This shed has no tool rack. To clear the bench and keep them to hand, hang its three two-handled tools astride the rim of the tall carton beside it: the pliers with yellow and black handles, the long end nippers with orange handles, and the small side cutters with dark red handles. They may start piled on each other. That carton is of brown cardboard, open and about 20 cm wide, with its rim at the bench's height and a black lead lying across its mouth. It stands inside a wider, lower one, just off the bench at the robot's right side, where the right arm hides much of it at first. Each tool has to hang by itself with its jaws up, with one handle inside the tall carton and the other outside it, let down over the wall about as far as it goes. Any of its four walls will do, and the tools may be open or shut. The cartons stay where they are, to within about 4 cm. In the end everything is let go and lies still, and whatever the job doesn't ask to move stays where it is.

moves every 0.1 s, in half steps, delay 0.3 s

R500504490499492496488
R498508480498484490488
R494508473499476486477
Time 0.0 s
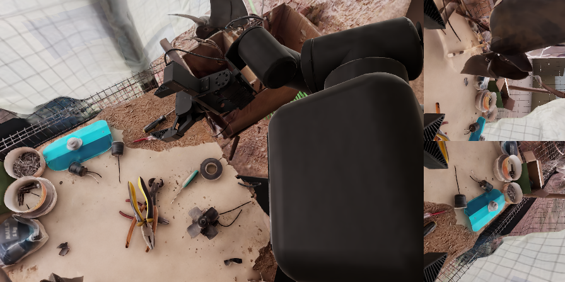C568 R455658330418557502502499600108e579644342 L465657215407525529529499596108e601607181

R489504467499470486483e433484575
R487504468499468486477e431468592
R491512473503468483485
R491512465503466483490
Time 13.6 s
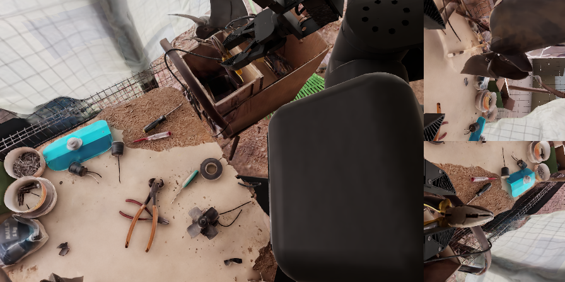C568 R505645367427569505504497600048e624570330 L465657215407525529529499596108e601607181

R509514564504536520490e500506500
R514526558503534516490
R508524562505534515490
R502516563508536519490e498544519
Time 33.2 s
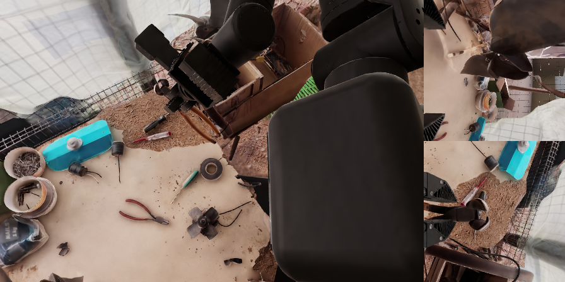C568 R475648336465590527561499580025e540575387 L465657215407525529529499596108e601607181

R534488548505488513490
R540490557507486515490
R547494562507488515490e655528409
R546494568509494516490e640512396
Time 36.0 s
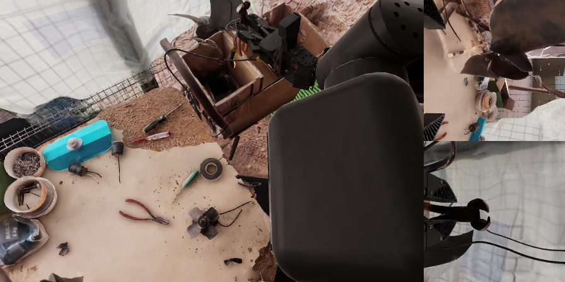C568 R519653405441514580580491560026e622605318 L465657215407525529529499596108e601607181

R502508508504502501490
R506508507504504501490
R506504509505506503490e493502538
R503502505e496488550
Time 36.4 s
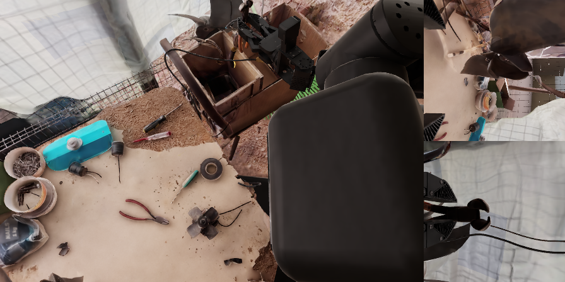C568 R521654408445510583582491556026e621607323 L465657215407525529529499596108e601607181

R495504497
R499504496
R504504497
hold
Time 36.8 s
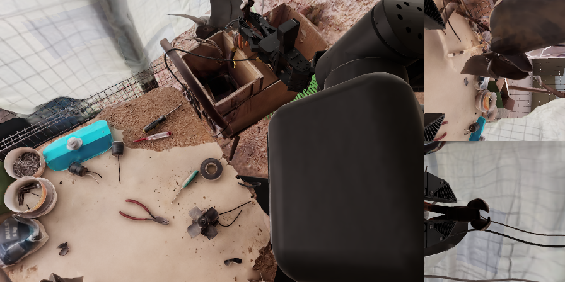C568 R522654410447506585584491553026e620607328 L465657215407525529529499596108e601607181

hold
hold
hold
hold
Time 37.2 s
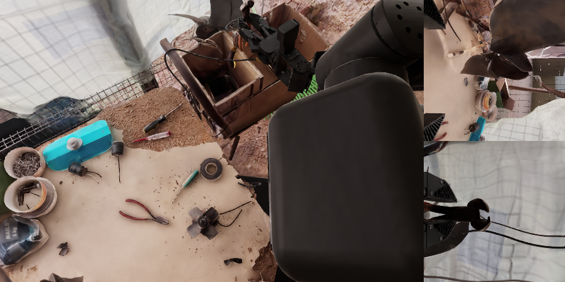C568 R522655409447507585584491553026e620607329 L465657215407525529529499596108e601607181

R500512502
R500524502
R500536502e488518521
R500540502e484522524
R498544502
R498542502
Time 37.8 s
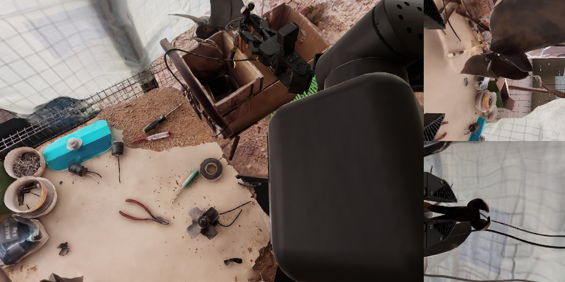C568 R523658410447507585584491553026e619608330 L465657215407525529529499596108e601607181

R499552504
R501566504
R503574505
R503566504
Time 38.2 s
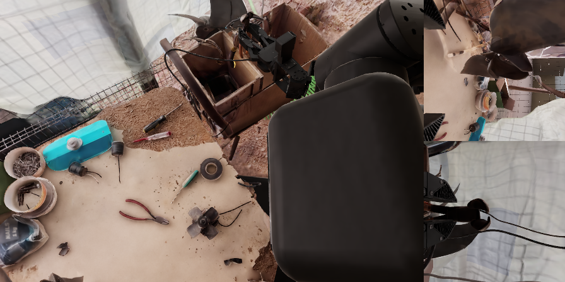C568 R523667410447507584584490554026e616613332 L465657215407525529529499596108e601607181

R501554504
R498530502
R498524502
R498526500
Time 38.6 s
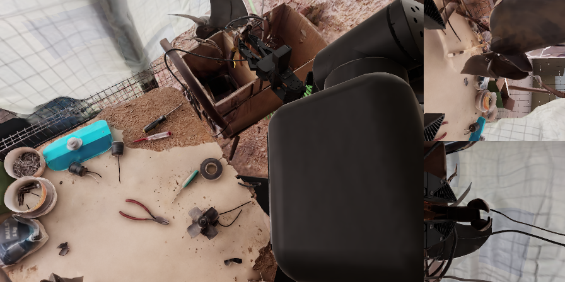C568 R524680411447507584584490554026e611622330 L465657215407525529529499596108e601607181

R500530500
R498522500
R498518500
R498516500
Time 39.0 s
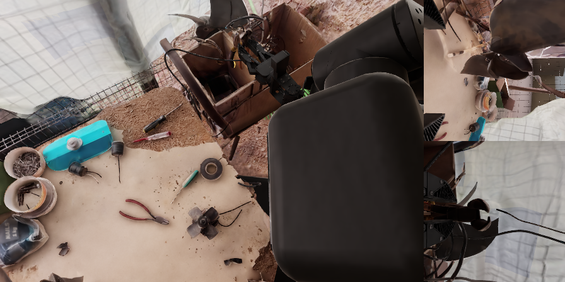C568 R524685412447507585584490553026e608626330 L465657215407525529529499596108e601607181

R498514500
R498514500e489516484
R498514500e488518482
R503508504
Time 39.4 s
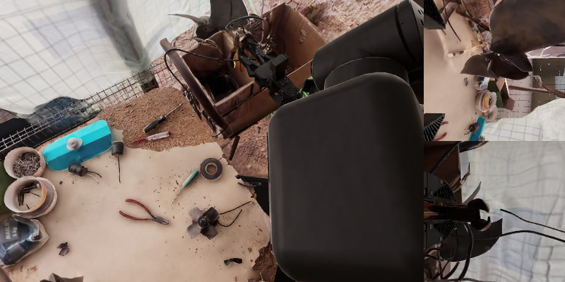C568 R525689412447507585584490553026e606629329 L465657215407525529529499596108e601607181

hold
hold
hold
hold
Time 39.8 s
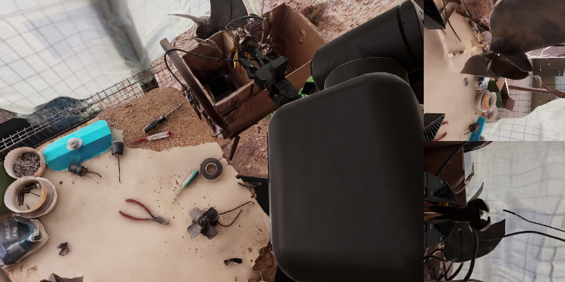C568 R525691412447507584584491554026e605631327 L465657215407525529529499596108e601607181

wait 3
R500500500500500502537
R500500500500500502537
R502504498500500500532
R503506495500500498514
R513488481
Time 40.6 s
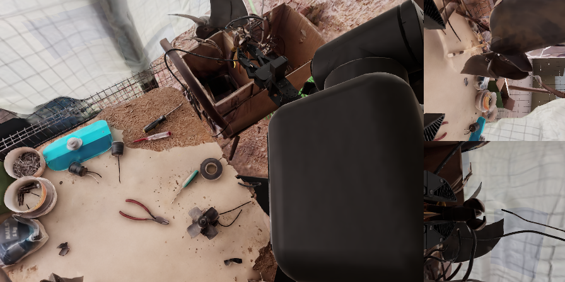C568 R524690412447506584584492553038e605631327 L465657215407525529529499596108e601607181

R520470467
R527442460492492500505
R529422460485486499505
R525406464482480500510
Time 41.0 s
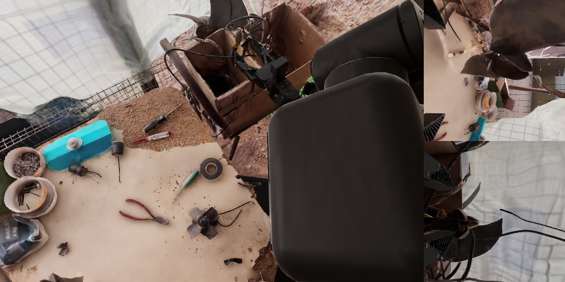C568 R525688410447506585584491553060e607628326 L465657215407525529529499596108e601607181

R522404469479478498508
R513442481489484496505
R509482492497494496500
hold
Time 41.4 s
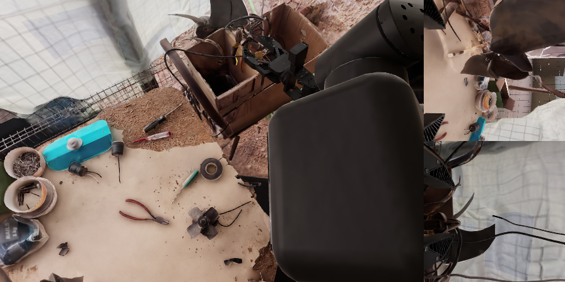C568 R529672403439514578579499561068e618611327 L465657215407525529529499596108e601607181

hold
hold
R493492483497492496500
R481484469492484491500
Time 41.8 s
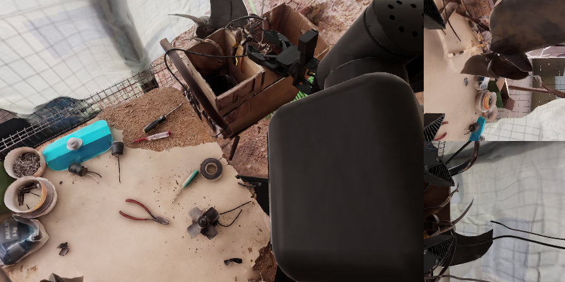C568 R531667402436517575576500565071e622599331 L465657215407525529529499596108e601607181

R474476452489474488500
R470472443487468484500
R482482461491480487500
R480480461493480487500
R474476450491474486500
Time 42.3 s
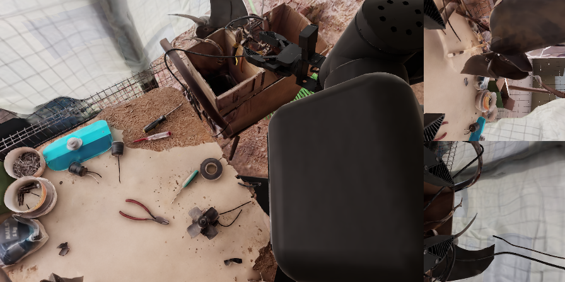C568 R526664395428525565567500574071e623589335 L465657215407525529529499596108e601607181

R480480461492478489500
R482482461493478487500
R475478448493472483500e473416528
R480482461495480487500
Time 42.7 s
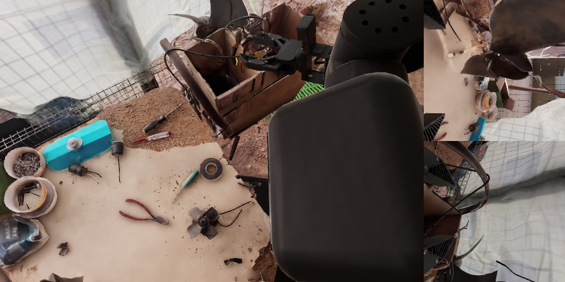C568 R521659386421534551554500584071e621574342 L465657215407525529529499596108e601607181

R483486465495478487500
R474484452495470485500
R466482444496464482500
R468488443496464482500
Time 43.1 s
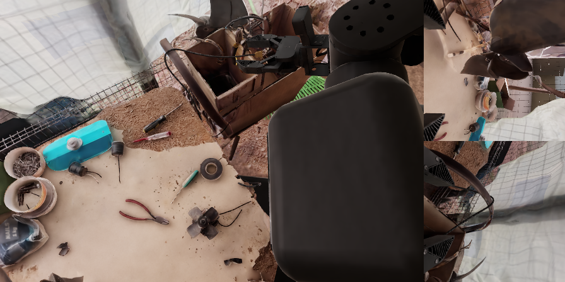C568 R517655378418544536541500591071e616561347 L465657215407525529529499596108e601607181

R469490445499462484500
R469492447499462484500
R467496449499462484500
R467498449501462485500
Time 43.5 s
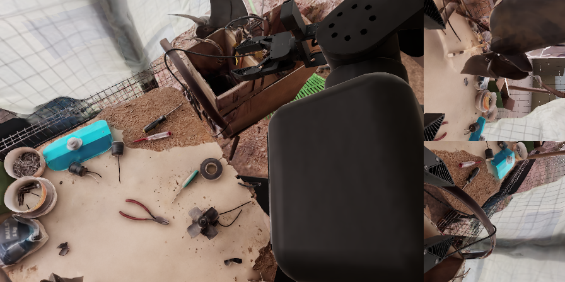C568 R510652367417553515517500598071e608548352 L465657215407525529529499596108e601607181

R468498451504462487500
R468500451504462487500e448474533
R468502451504460489500e446480535
R470506451504460489500
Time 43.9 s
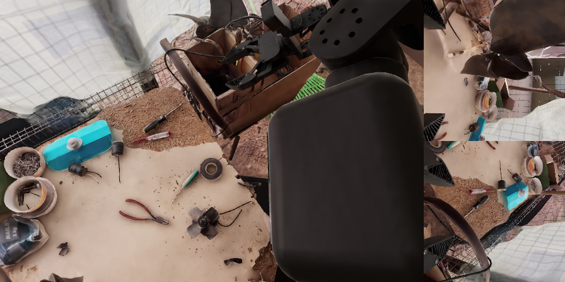C568 R504652356422562493491500600071e599541357 L465657215407525529529499596108e601607181

R469506455504462489500
R466504454504460491500
R466504454505460493500
R467506458507462493500
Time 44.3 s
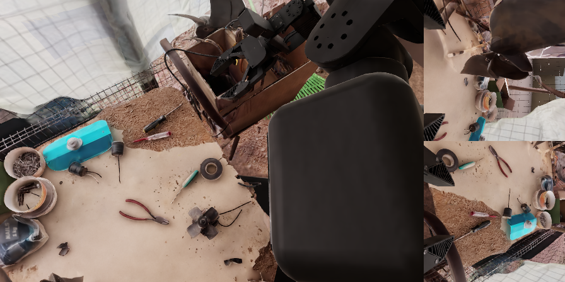C568 R498653347432569474465500594071e590538363 L465657215407525529529499596108e601607181

R467508458507462493500
R465508458507460494500
R465510460507460494500e443526542
R465510460507460494500e441532541
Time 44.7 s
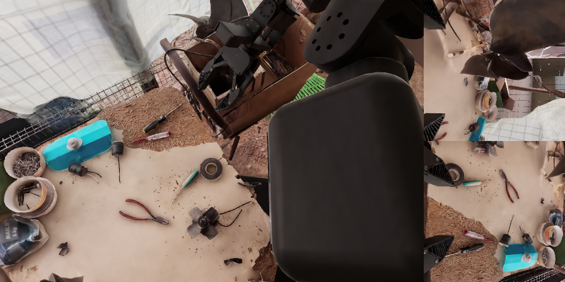C568 R492654337446574460441500581071e582540370 L465657215407525529529499596108e601607181

R469512457509462494500
R467512458509462496500
R467510456508460498500
R465512458508462498500
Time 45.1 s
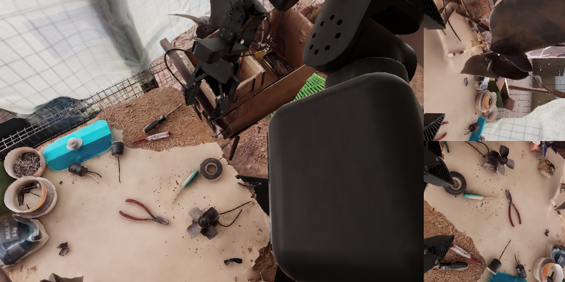C568 R486657329463578451421501561071e572547378 L465657215407525529529499596108e601607181

R467512458510464498500
R466512454510462498500
R466512452508462500500
R466514452508464500500
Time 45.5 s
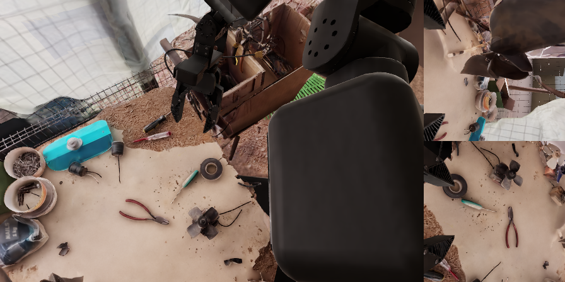C568 R481660321480583448407500537071e561561386 L465657215407525529529499596108e601607181

R470516451510464500500
R469514447508464500500
R469516447509464502500
R471520449511466502500
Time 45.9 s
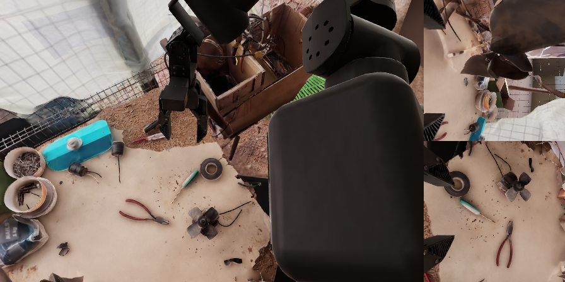C568 R476664313495588453401500510071e549585389 L465657215407525529529499596108e601607181

R475522448511464502500
R476522450511462504500
R476524454513464504500
R479526455515464505500
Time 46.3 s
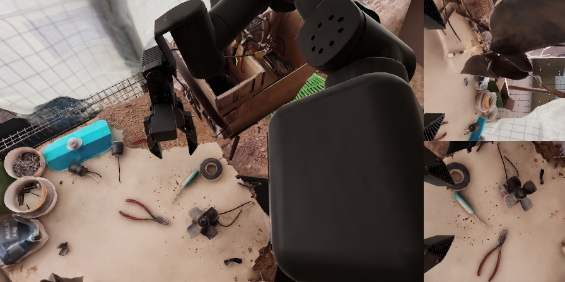C568 R471668304506592460401500485071e535606383 L465657215407525529529499596108e601607181

R481528455516464507500
R483530455514464507500
R483534455514464509500
R485536456516464509500
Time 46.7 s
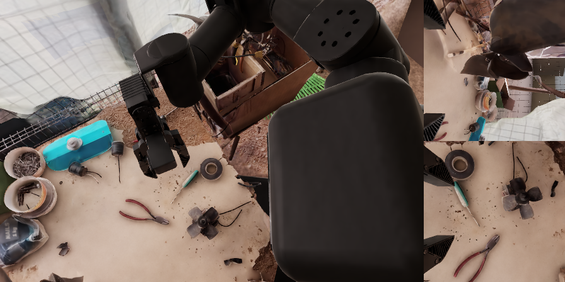C568 R467673295512595472408500460071e521613374 L465657215407525529529499596108e601607181

R487536456516464509500
R485536456515464511500e443488459
R485536456513466514500e445482460
R483534458513464516500
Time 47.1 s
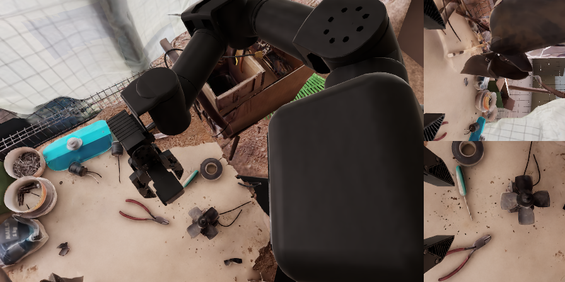C568 R464680286512598485422500438071e510616366 L465657215407525529529499596108e601607181

R491520475508478509500
R492518479507482507500
R487522478508480509500
R492524471506478509500e470486471
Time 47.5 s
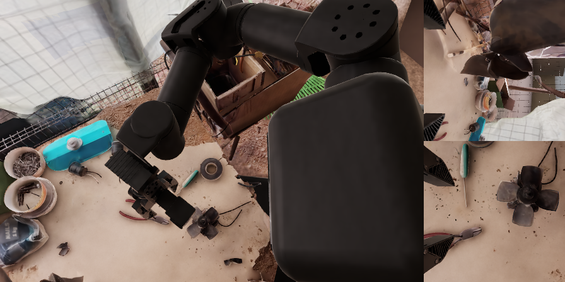C568 R462686277505600495438499421071e500615358 L465657215407525529529499596108e601607181

R493514485503488505500e479482486
R492508491505490505500
R492510489506490507500
R495512487503488505500
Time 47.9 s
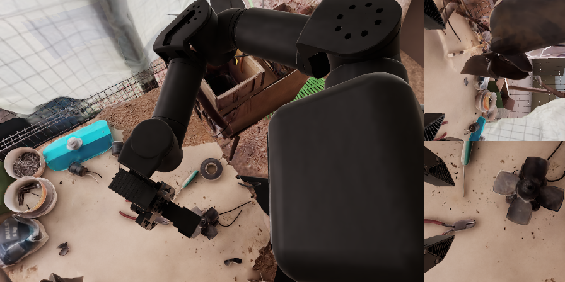C568 R460690273500600499449499414071e496614353 L465657215407525529529499596108e601607181

R496510489503490504500
R492508491503492505500
R494508491503492505500
R494510491503492504500e488488490
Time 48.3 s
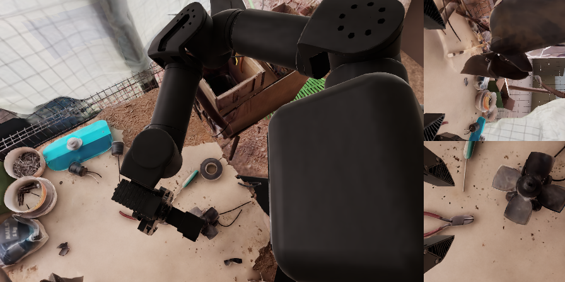C568 R459692270497600501455500411071e494613350 L465657215407525529529499596108e601607181

R494506493501494504500e488486492
R494502499
R496500503
R496500503
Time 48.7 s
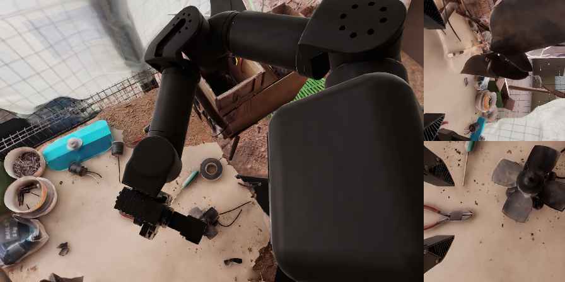C568 R459694268494600502460500408071e492613348 L465657215407525529529499596108e601607181

R496500503
R496500503
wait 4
R496516503500500500483
R493534504502500500483
R498544502502500498486
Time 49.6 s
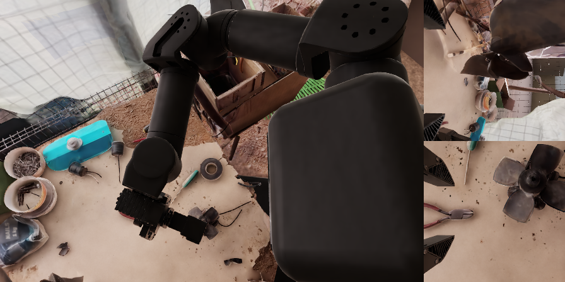C568 R458694268493600502461500408071e491612348 L465657215407525529529499596108e601607181

R505544497500498498494
R505534497
R507524496
R505510497500500498460
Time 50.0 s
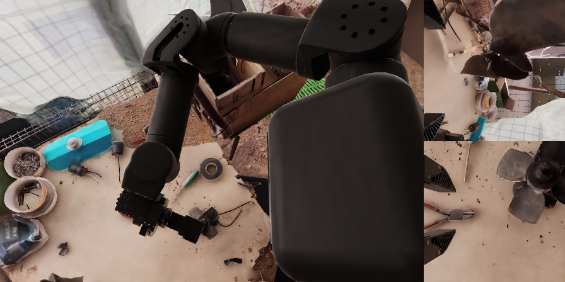C568 R456700269493600503460500408055e491613347 L465657215407525529529499596108e601607181

R505504497500500498460
R505502497500498498460
R505502495500498498474
R505502495500500500480
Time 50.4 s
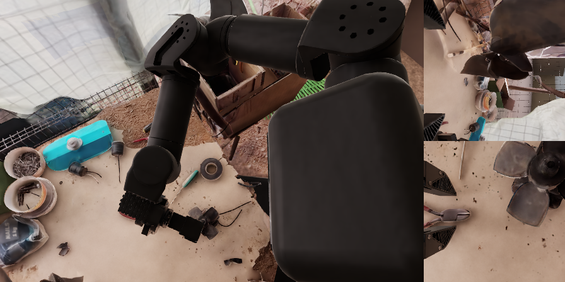C568 R456703269493600503461500408035e492615346 L465657215407525529529499596108e601607181

R505502495500500500480
R505502497500498498480
R506492499
R502482500
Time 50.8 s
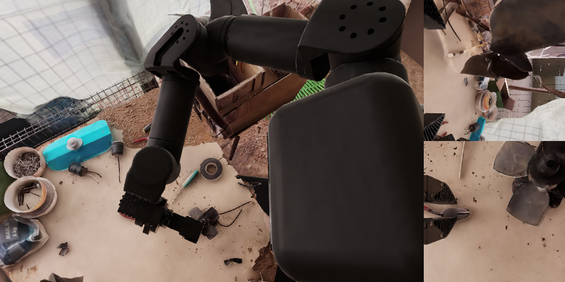C568 R456703269493600503461500408020e492615346 L465657215407525529529499596108e601607181

R498458500500506500490
R492438500498512500490
R491420498496518499490
R492410500496524499490
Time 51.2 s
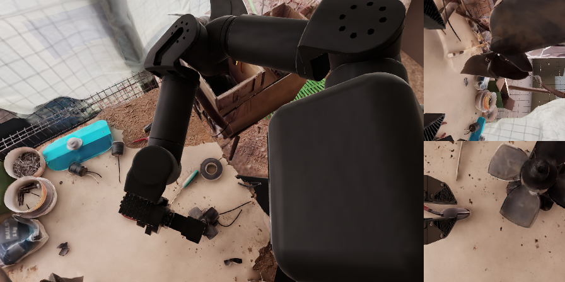C568 R458702269495600503461501408020e492614346 L465657215407525529529499596108e601607181

R489440498498516500490
R491476498
R496496501
R496496499
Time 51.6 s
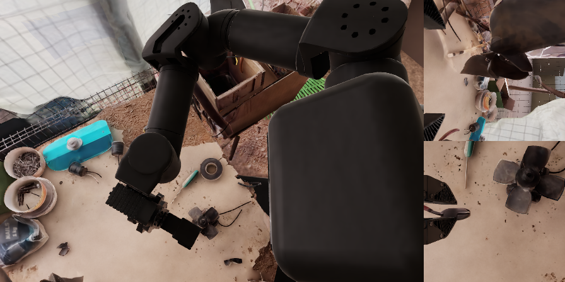C568 R458688269497600502450501413020e491611348 L465657215407525529529499596108e601607181

R496496499
R496496499
R496496499
R496496499
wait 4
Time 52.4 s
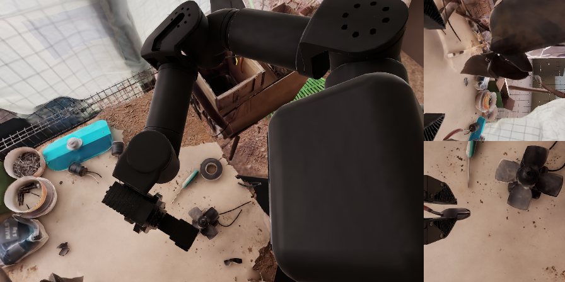C568 R457686268497600502449500414020e491611349 L465657215407525529529499596108e601607181

R505488513497510496490
R509478527495518495490
R517468542494530491490
R522462551492536489490
R523456553490536490490e530472559
R523456554490536490490e532466559
